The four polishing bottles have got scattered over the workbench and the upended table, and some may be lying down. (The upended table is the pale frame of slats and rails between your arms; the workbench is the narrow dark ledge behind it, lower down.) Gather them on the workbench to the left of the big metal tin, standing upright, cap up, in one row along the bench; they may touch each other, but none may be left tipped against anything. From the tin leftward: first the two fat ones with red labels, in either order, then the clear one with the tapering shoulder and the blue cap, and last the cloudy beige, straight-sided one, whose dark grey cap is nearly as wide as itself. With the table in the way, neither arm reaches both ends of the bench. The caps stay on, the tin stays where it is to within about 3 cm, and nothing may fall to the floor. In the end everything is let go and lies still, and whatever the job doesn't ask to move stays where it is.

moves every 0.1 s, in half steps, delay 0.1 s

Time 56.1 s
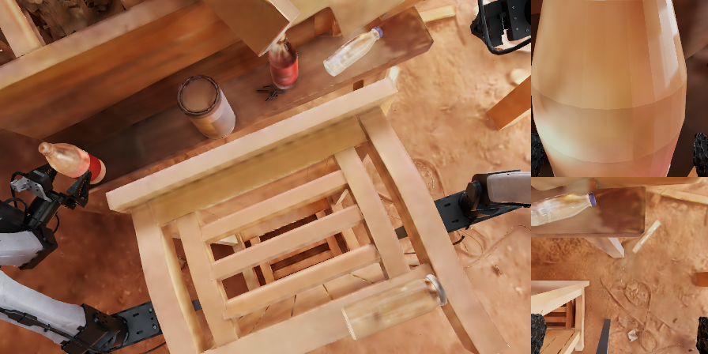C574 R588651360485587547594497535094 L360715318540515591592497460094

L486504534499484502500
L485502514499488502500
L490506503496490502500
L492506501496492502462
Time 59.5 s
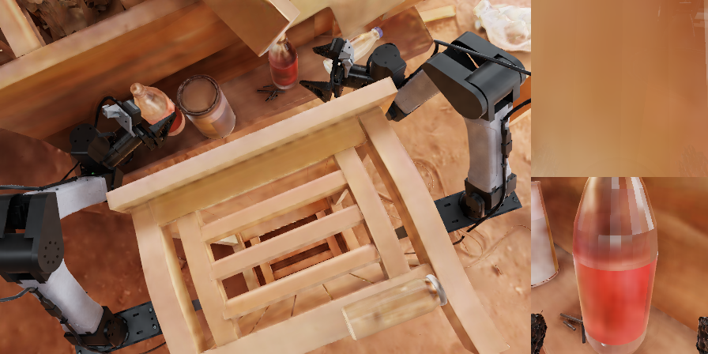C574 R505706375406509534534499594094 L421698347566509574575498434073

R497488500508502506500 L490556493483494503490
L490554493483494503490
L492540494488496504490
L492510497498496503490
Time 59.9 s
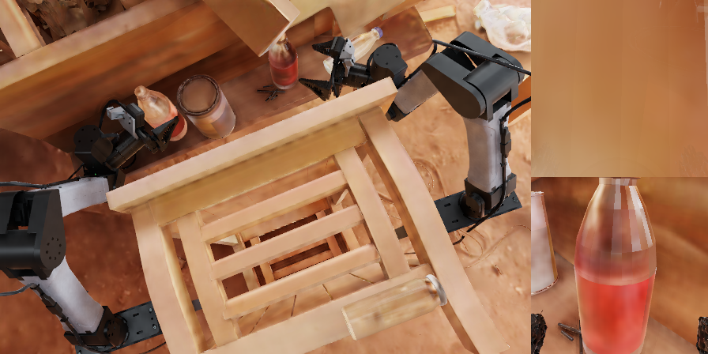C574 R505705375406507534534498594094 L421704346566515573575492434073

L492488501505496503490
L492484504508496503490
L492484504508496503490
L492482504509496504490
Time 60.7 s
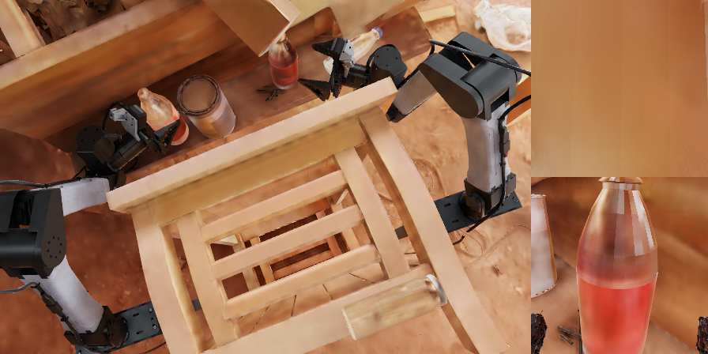C574 R504704375406505534534497594094 L421707346566518573575490434073

L492480504509496504490
L492482504508496503490
R478502504495500497500 L495494507510492502490
R456502511492502497500 L498506510513490502490
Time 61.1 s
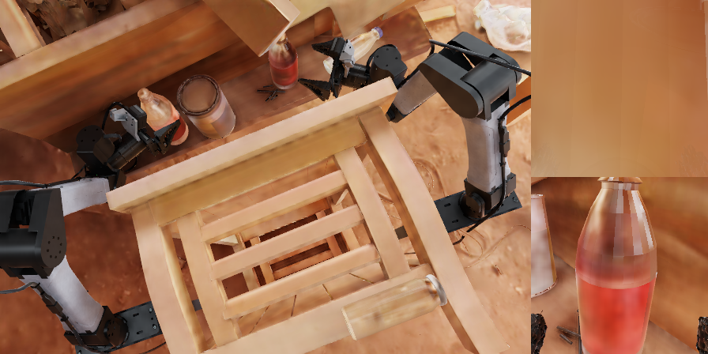C574 R504704375406505534534497594094 L421707346566518573575491434073

R423502519491502496500 L499516512516490501490
R403504530488502496500 L499526512515490503490
R409512536489502495500 L499520509513492502490
R422522538487504494500 L501506508513496502490
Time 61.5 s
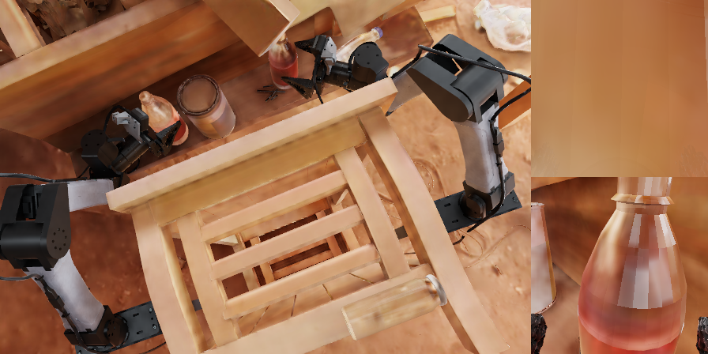C574 R490702377406503533533496594094 L419712347563516576578494437073

R455524532487506494500 L503498507512496501490
R477522523487504494500 L503498507509498501490
R494512513492502494500 L503502502504500501490
R497504508495500497500 L504506498500502500490
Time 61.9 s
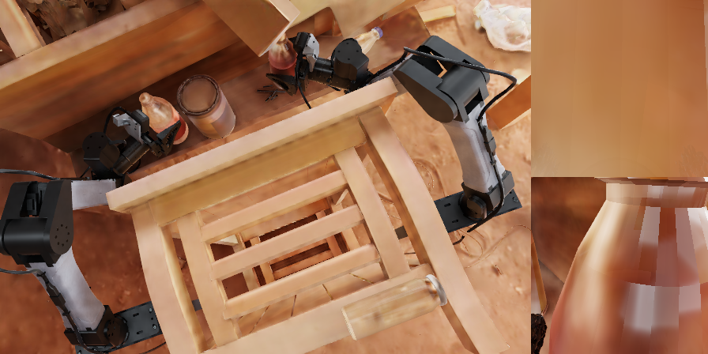C574 R485705379406506534534498594094 L419712347563514577578496437073

R497500508497500498460 L504508498500502500521
R497500508497500498460 L506508499500502500521
R497500508497498498478 L508508499500502500516
R497500505495498497484 L510510497
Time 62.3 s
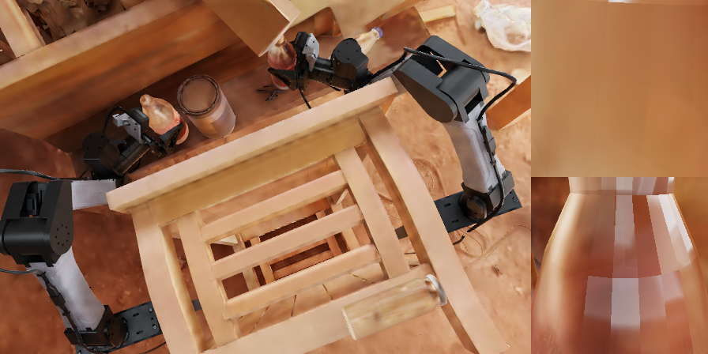C574 R485705380407506535535498594069 L419711347563513577578496437093

R495500504495498497484 L507512497
R495500504497496498484 L507512497
R516472494499494502490 L492510473493506500500
R538444485502492504490 L481508447489508502500
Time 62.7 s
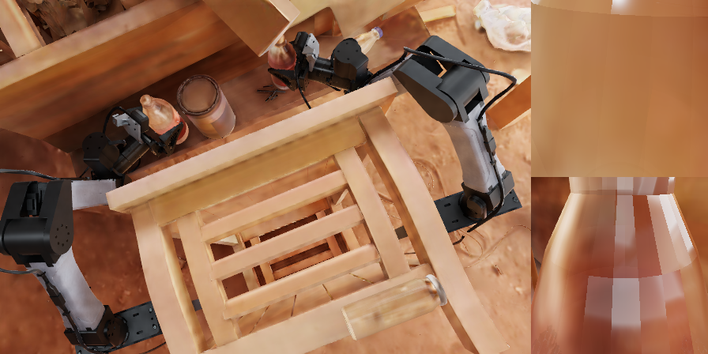C574 R485705380407506535535498594069 L419711347563513577578496437093

R562408475512492511490 L458490417496508502500
R576372468521492519490 L436460406508506503500
R580366463525486517490 L444442412507506500500
R575362452529480515490 L462440422504508501500
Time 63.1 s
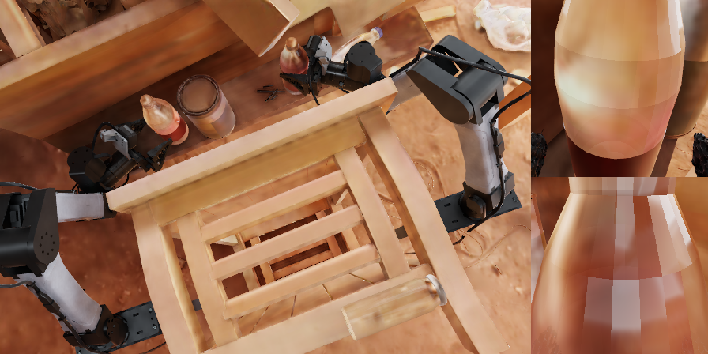C574 R496704375407510534535500594069 L409710334562516577578494438093

R574350432526464511490 L501420440503514500500
R574348412523452506490 L525406454500516497500
R565310414524438507490 L551370479499516494500
R555284419525430510490 L567346498497512493500
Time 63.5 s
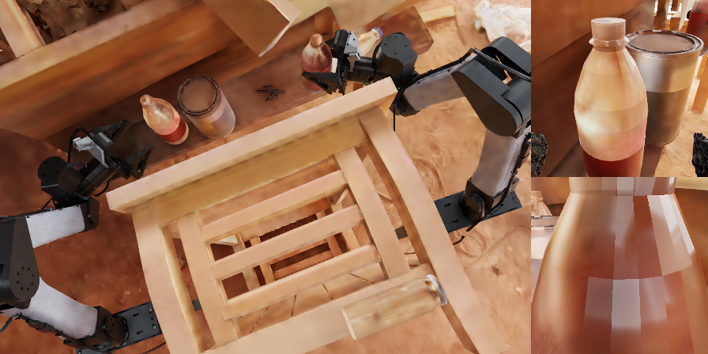C574 R508686367402506521521495598069 L408692329565509576576502435093

R545284419520428507490 L581346506493512493500
R540288418515428503490 L584354510489508492500
R536306406509430501490 L580382505480506491500
R536320396504432498490 L581398503472504491500
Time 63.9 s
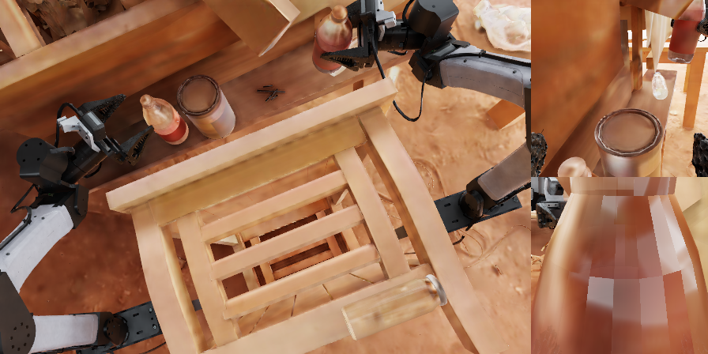C574 R512655360400501492492486599069 L422662330573502569568508427093

R522332381501434496490 L587402495473504493500
R511334366498434496490 L591396485476504496500
R488344357498440496490 L597402470483504500500
R466358347498440496490 L599410459488502504500
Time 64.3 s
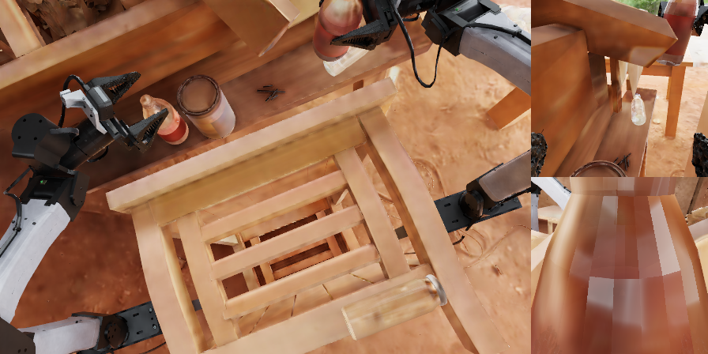C574 R510632347406502465465485592069 L439643328578502562562505422093

R438382359495452494490 L595450452490500510500
R414412382492464490490 L589482453493498517500
R396458398485472480490 L568510462492496519500
R387480407486478475490 L552516471492494519500
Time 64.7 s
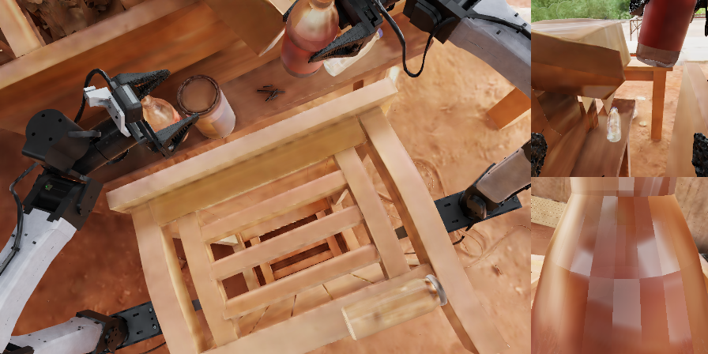C574 R494614326419502442442483580069 L457636319582506557556507418093

R396486429496490485490 L524504483495492514500
R406482449508502496490 L506486487499492509500
R430472485517514507490 L496478492501492506500
R445458508523522516490 L493478493500494503500
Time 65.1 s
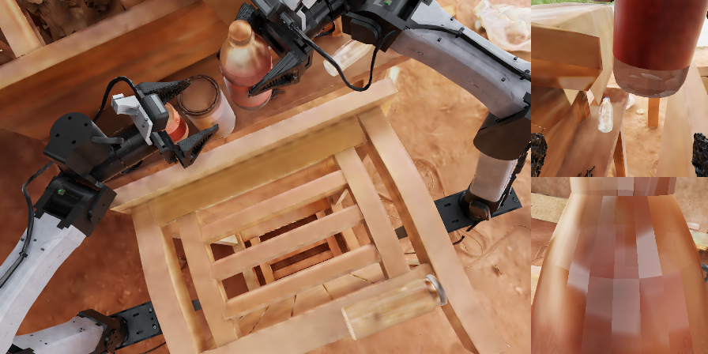C574 R473616316422507438437487577069 L460639318581511557557509418093

R469458520519520515490 L496480492
R483460520514514515490 L497480490
R491506516499506494490 L496462488504498498500
R494548513487502476490 L497446483509500494500
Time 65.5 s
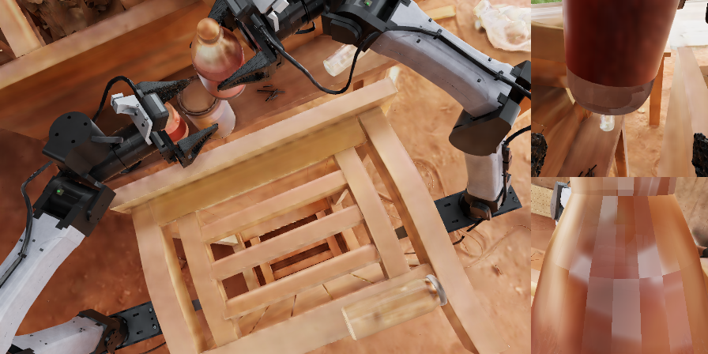C574 R467616320417508445445481581069 L460639318581512558557509418093

R503542507486500478490 L497448483509500494500
R508520503490498486490 L496456485506500495500
R514496498496498495490 L496462488505498496500
R518480495 L496464488505498496500
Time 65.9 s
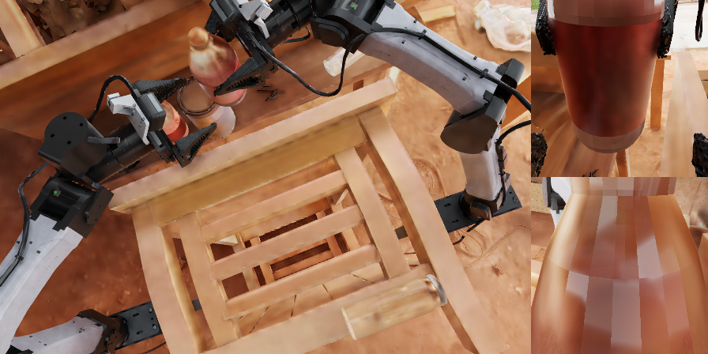C574 R464624322417513446444491583069 L460637318581510558557510418093

R519476494 L499464487505500496500
R519474494 L496464488505498496500
R519472494 L496464488505498496500
R519472494 L496464488505498496500
R519472494 L498464489505498496500
R519472494 L498466489
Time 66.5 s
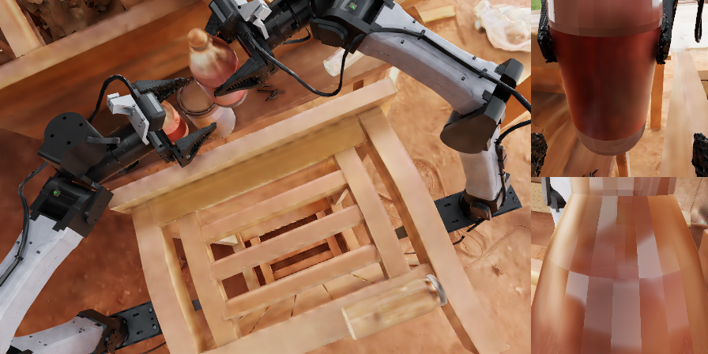C574 R464625322417514446444492583069 L460636317581510558557510418093

R519472494 L497470490
R519472494 L499478492
R519470494 L499482494
R517470493 L499482494
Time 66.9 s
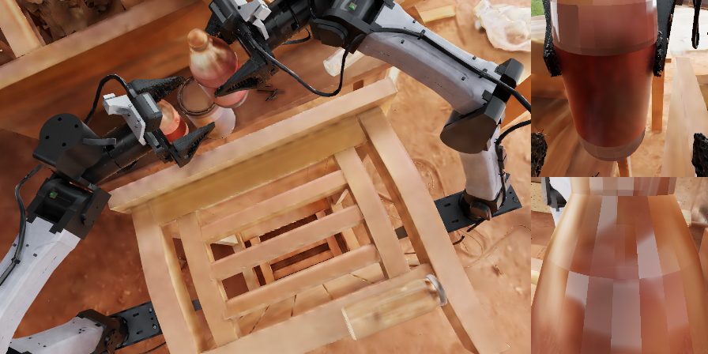C574 R464625322417514446444493583069 L460634317581509558557511419093

R517470493 L499482494
R517470493502496504490 L499482494
R517470493501496506490 L499482494
R517470493501496506490 L499484494
R516472494503496507490 L501492496
R516472494503496507490
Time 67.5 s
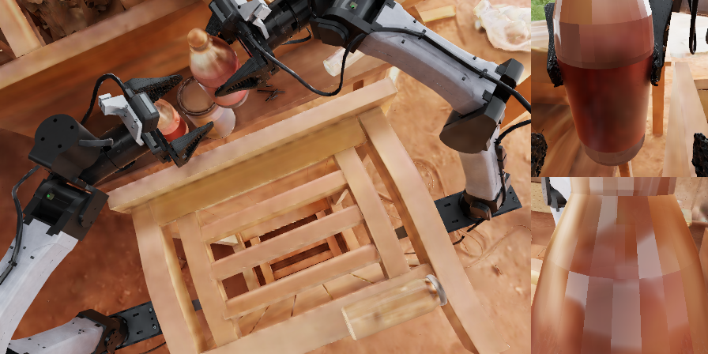C574 R464625322417515446444493583069 L460631316581506558557512419093

R516472494503496507490 L500506500
R517472493503496507490 L500508500
R517472493503496507490 L500506500
R516472494503496507490 L502508501
R516472494501496506490 L500508500
R517472493503496507490 L500508500
R516472491503496507490 L499506502
R516472491503496507490 L499506502
R516472494503496507490 L499508502
R508486499500498503490 L511512520493498500500
R500500500500500500490 L521518539488496499500
L546530564483496500500
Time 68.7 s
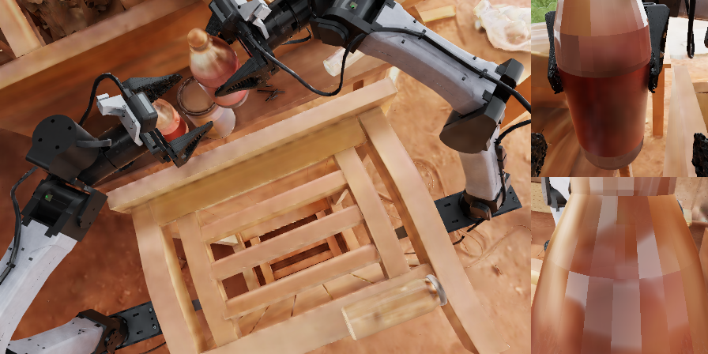C574 R464625322417515446444493583068 L460628316581504558557512419093

L565558585476496503500
R504496498 L572572582477496506500
R505492496 L568568570481496506500
R507492497 L543554547485494504500
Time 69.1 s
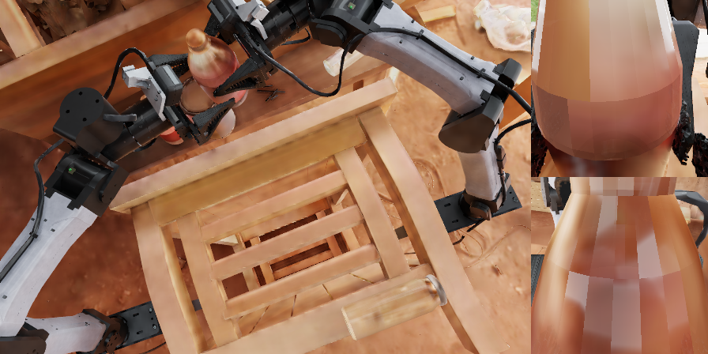C574 R464626322417515446445494583068 L470630326581506558557509418093

R507492497 L527542531488496504500
R505492496 L513538519490498503500
R505492496 L511536515495502504500
R505492496 L512538514495502504460
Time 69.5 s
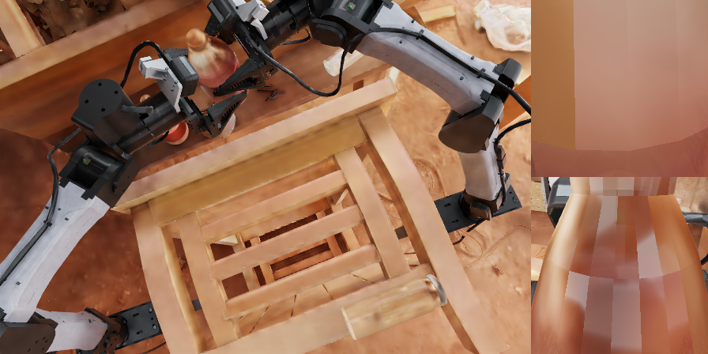C574 R464626322417515446445494583068 L473632328580508559558508419093

R507492497 L511538515495502504460
R505494493 L512526514497502500476
R503494492 L512522511497502498483
R503494492 L513522509497502498483
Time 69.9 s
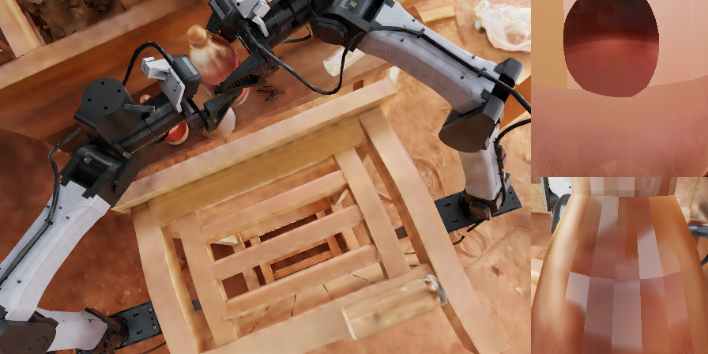C574 R464625323417515447445495584068 L472634329580510559559508420070

R503494492 L512522511497502498483
R503494492503498502526 L512522511
R503494492503498502526 L512522511
R502496490502496501519 L512520511
R505496482500492500500 L507520515
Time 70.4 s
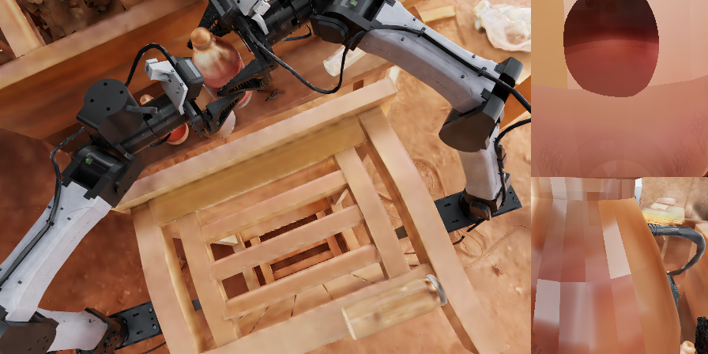C574 R464625325415515449447493585092 L474634328581511558558508419070

R505496479500492500500 L506520516
R505496479500492500500 L506518516
R529500491497490498500 L484506499501502498490
R552504502496488495500 L463492479504504498490
R592496525495488494500 L425478472516504494490
R632478541493490495500 L389450464530506489490
R657462554489514485477 L346466468532502489490
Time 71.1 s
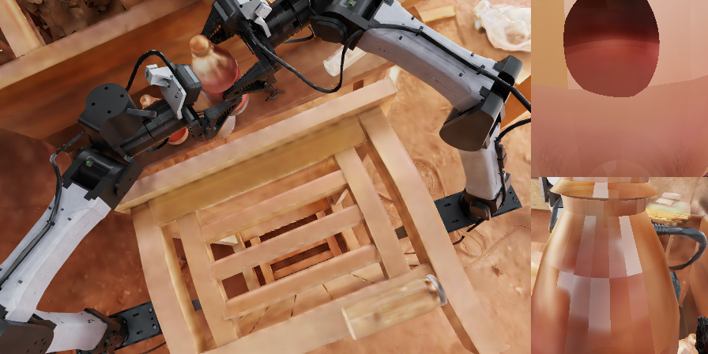C574 R469629329417517447446496584092 L465640328580514559559504419070

R657460537483534471477 L340490471533504491490
R640484503463546455487 L356540468524506497490
R622512490450556443500 L373574472516508501490
R604548502435562435500 L390594472513506502490
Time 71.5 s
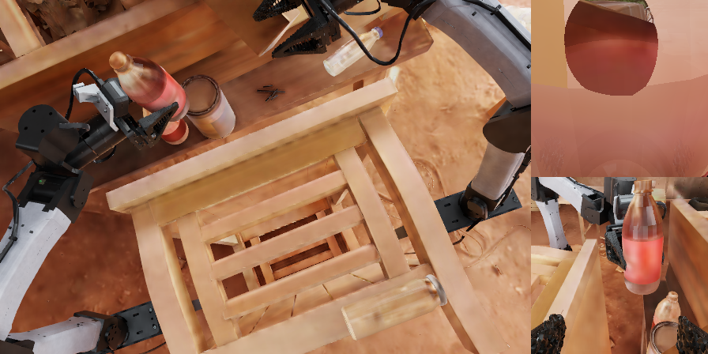C574 R491622334410524463464509593070 L437649327576510565565504424070

R592570518431568435500 L395594473516506501490
R582590536429574438500 L400594476518502503490
R580598539429576441500 L402602483515500503490
R575596543432578447500 L407620494510498502490
